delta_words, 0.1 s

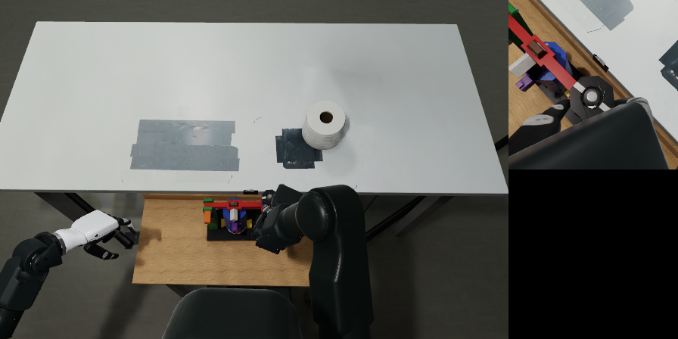R 50 981 389, -36 84 40, 69 -5 73, 44, tips -16 81 195, -9 138 188, -19 101 133, -40 110 125, -61 122 120. L -336 970 263, 68 63 -37, 49 -2 87, 61, tips 62 76 159, 54 169 157, 50 112 118, 72 114 107, 94 120 97. Camera 1145, 0 90 44, 100 0 0

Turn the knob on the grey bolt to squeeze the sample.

R left 9 near 2 cw 8 tipright 1 close 20 L right 0 tipaway 0 open 4t500501500i500500500m500500500r500500500
